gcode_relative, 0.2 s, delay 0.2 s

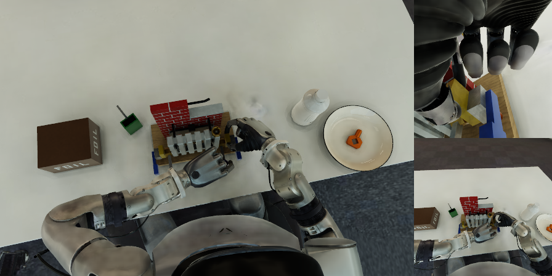R 266 -41 66, -4 71 -70, -100 -3 2, 22, tips -5 -73 136, -7 -108 136, 3 -76 82, 19 -75 79, 34 -83 75. L 203 -12 46, 36 -28 -89, 20 -91 36, 47, tips -13 68 135, -14 128 132, 1 81 78, 15 83 79, 31 83 74. Camera 83 26 718, 28 -2 -96, -8 -100 0

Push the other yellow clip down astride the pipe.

T1 G91 G1 X-0.6 Y-7.0 Z7.1 A0.1 B-0.1 C-0.3 S43.4
T1 M100 (thumb) -1.1 2.6 0.8
T1 M100 (index) -0.8 -3.5 0.6
T2 G91 G1 X0.1 Y-0.8 Z11.4 A0.0 B-0.1 C-0.1 S50.3
